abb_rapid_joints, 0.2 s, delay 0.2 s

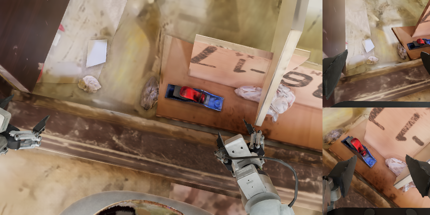R joints -89 61 15 124 -8 -33 -11, 369 -122 298, 71 32 -63, 58 -77 27, 64. L joints 122 -66 -70 -135 -34 27 25, 292 329 413, 77 -23 -60, -26 -96 4, 92. Camera 123 -5 1477, 21 5 -98, 23 -97 0
T_ROB_R: MoveAbsJ [-88.7,61.4,15.0,124.1,-7.6,-32.9,-10.8], vmax, fine, tool0;
T_ROB_R: g_MoveTo 64.3;
T_ROB_L: MoveAbsJ [121.9,-65.6,-69.6,-134.7,-34.1,26.6,24.5], vmax, fine, tool0;
T_ROB_L: g_MoveTo 92.2;

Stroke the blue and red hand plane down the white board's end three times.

T_ROB_R: MoveAbsJ [-73.6,60.3,5.5,116.8,-14.5,-42.5,-20.1], vmax, fine, tool0;
T_ROB_R: g_MoveTo 64.4;
